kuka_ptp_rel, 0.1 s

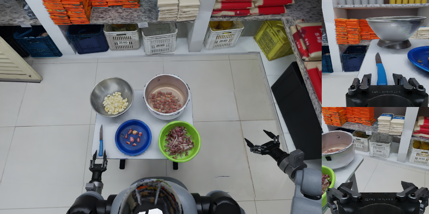R joints -142 48 112 121 55 -31 -49, 301 -471 410, 77 30 -57, 36 -93 0, 102. L joints 131 -70 -36 -113 -20 -23 -6, 281 320 141, 97 1 -26, 1 -100 0, 47. Camera 57 -15 1344, 38 -2 -92, -2 -100 1

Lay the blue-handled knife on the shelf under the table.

L: PTP_REL {A1 -0.29, A2 0.00, A3 0.14, A4 0.40, A5 0.00, A6 -0.10, A7 0.04}
L: GRIP(46.3)
